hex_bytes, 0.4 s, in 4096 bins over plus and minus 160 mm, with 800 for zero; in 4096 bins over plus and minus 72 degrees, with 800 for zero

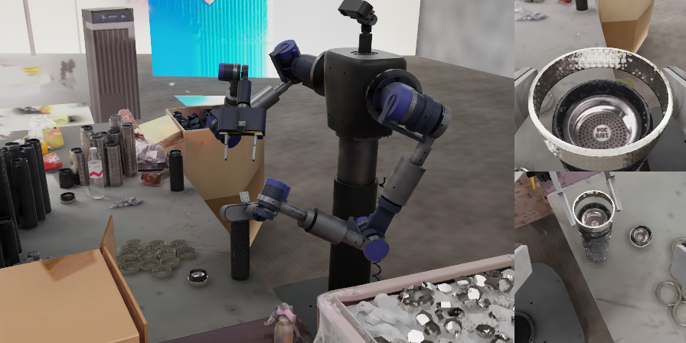R -57 590 1762, -5 79 -62, -100 0 8, 84. L -57 730 1645, -25 36 90, 97 1 26, 68. Camera 974, 0 34 94, 100 0 0

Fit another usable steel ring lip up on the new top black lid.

8008008008008008000FD7E67FF81F8008008004E2
